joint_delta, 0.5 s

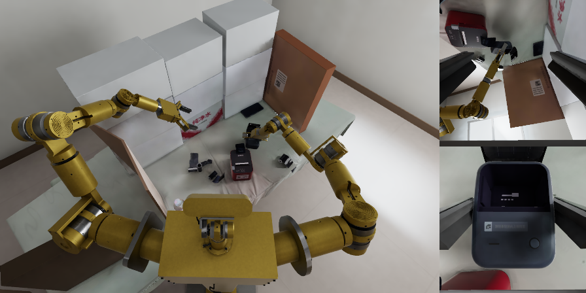R joints -27 71 43 -52 39 72 41, 684 -191 61, 46 14 -88, -4 -98 -17, 84. L joints -69 74 94 -100 -32 -37 93, 562 139 382, 35 -56 -75, 92 35 17, 90. Camera -193 -15 1255, 56 2 -83, 2 -100 -1

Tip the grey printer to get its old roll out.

R488555426429399487484459 L500500500500500500500501
